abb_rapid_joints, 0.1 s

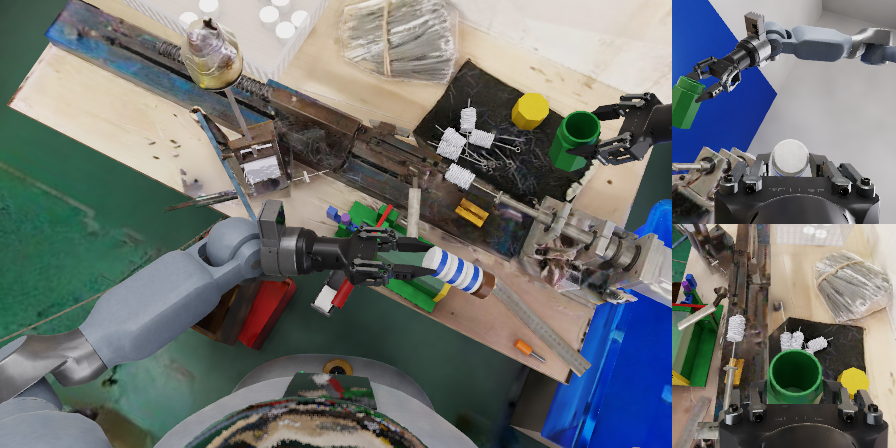R joints -108 -25 52 88 62 -8 -47, 495 -348 259, 23 46 -86, 91 -41 3, 58. L joints 47 -56 23 -92 -57 -2 55, 291 -129 249, -4 -98 20, -89 13 44, 41. Camera 116 -6 1044, 27 2 -96, 7 -100 0
T_ROB_R: MoveAbsJ [-108.1,-24.7,52.4,87.9,61.7,-7.5,-47.5], vmax, fine, tool0;
T_ROB_R: g_MoveTo 57.9;
T_ROB_L: MoveAbsJ [46.9,-56.1,22.6,-91.9,-57.2,-2.2,54.6], vmax, fine, tool0;
T_ROB_L: g_MoveTo 40.6;

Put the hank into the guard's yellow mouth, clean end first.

T_ROB_R: MoveAbsJ [-114.7,-24.2,53.3,85.9,65.1,-4.9,-42.0], vmax, fine, tool0;
T_ROB_R: g_MoveTo 47.4;
T_ROB_L: g_MoveTo 29.7;
